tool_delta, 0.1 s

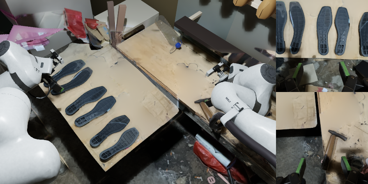R 327 931 503, -21 94 27, 77 0 63, 74. L -375 954 582, 22 96 18, 70 -3 -71, 74. Camera 1206, 0 87 49, 100 0 0

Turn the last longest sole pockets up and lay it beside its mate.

R500500500500500500499 L496516492504506501501
